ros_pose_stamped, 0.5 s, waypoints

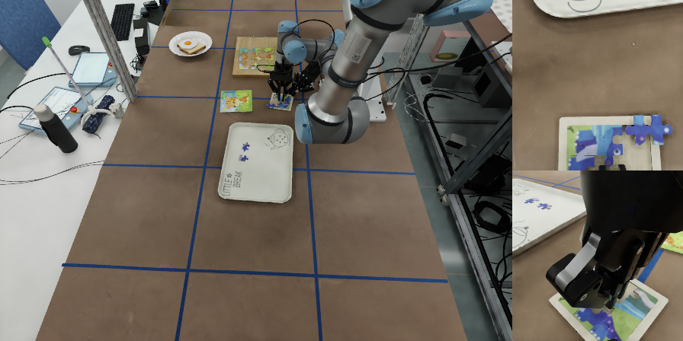R 247 -23 18, 64 42 -64, 55 -84 0, 0. L 303 11 21, 4 17 -99, 98 -20 0, 15. Camera 375 1115 984, 3 -59 -81, -100 -3 -1
right_pose: {position: {x: 0.2469, y: -0.0230, z: 0.0181}, orientation: {x: -0.869, y: -0.260, z: -0.404, w: 0.120}}
right_gripper: {position: 0.0000}
left_pose: {position: {x: 0.3029, y: 0.0113, z: 0.0208}, orientation: {x: -0.771, y: -0.631, z: -0.067, w: 0.054}}
left_gripper: {position: 0.0148}

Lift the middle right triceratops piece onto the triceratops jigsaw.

right_pose: {position: {x: 0.2469, y: -0.0233, z: 0.0180}, orientation: {x: -0.869, y: -0.260, z: -0.404, w: 0.120}}
right_gripper: {position: 0.0002}
left_pose: {position: {x: 0.3019, y: 0.0122, z: 0.0174}, orientation: {x: -0.772, y: -0.629, z: -0.067, w: 0.054}}
left_gripper: {position: 0.0152}
